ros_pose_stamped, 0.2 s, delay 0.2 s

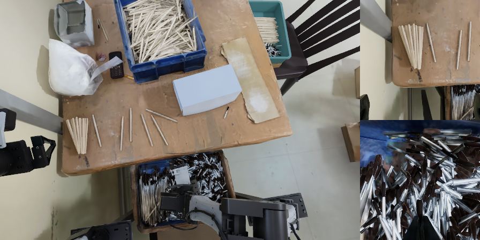R 144 3 -104, 44 4 -90, 17 -99 3, 4. L 276 359 294, 45 -1 -89, 0 -100 1, 98. Camera 150 12 760, 29 -4 -96, -15 -99 0
right_pose: {position: {x: 0.1443, y: 0.0026, z: -0.1039}, orientation: {x: -0.971, y: -0.086, z: -0.224, w: 0.002}}
right_gripper: {position: 0.0042}
left_pose: {position: {x: 0.2759, y: 0.3592, z: 0.2945}, orientation: {x: 0.973, y: 0.004, z: 0.229, w: 0.005}}
left_gripper: {position: 0.0982}

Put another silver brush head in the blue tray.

right_pose: {position: {x: 0.1419, y: 0.0145, z: -0.1241}, orientation: {x: -0.969, y: -0.083, z: -0.233, w: 0.015}}
right_gripper: {position: 0.0000}
left_pose: {position: {x: 0.2760, y: 0.3593, z: 0.2947}, orientation: {x: 0.973, y: 0.004, z: 0.230, w: 0.005}}
